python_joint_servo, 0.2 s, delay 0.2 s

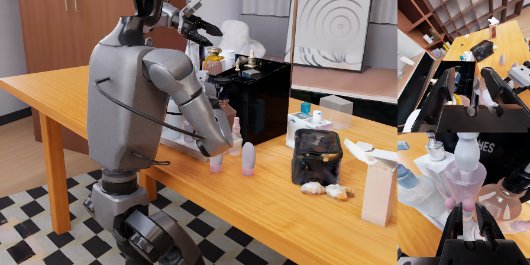R joints -32 -23 40 -45 70 59 -55, 238 40 113, 68 55 -49, 64 -77 2, 23. L joints -64 66 -6 -21 -45 53 -52, 305 64 309, 42 -84 -35, -88 -28 -39, 50. Camera -593 -972 530, 59 73 -35, 78 -63 1
right.servo_j([-0.553, -0.393, 0.690, -0.781, 1.213, 1.021, -0.961])
right.gripper.move(0.023)
left.servo_j([-1.109, 1.160, -0.100, -0.375, -0.781, 0.917, -0.912])
left.gripper.move(0.050)

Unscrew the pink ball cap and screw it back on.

right.servo_j([-0.636, -0.366, 0.597, -0.865, 1.548, 1.097, -1.212])
right.gripper.move(0.011)
